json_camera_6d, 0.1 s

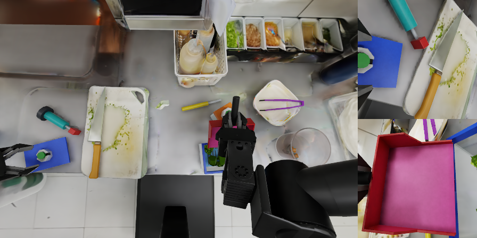R 153 -2 488, 20 -61 77, -98 -7 20, 18. L -505 133 605, 55 -9 83, 42 89 -17, 63. Camera 707, 1 -14 -99
{"right": {"position": [0.153, -0.002, 0.488], "rotation": [0.067, 0.790, 0.610, -0.978, -0.070, 0.197], "gripper": 0.018}, "left": {"position": [-0.505, 0.133, 0.605], "rotation": [0.726, -0.442, -0.527, 0.418, 0.892, -0.172], "gripper": 0.063}}

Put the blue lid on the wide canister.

{"right": {"position": [0.153, -0.002, 0.488], "rotation": [0.067, 0.790, 0.610, -0.978, -0.070, 0.197], "gripper": 0.000}, "left": {"position": [-0.512, 0.135, 0.609], "rotation": [0.734, -0.411, -0.540, 0.383, 0.908, -0.170], "gripper": 0.064}}
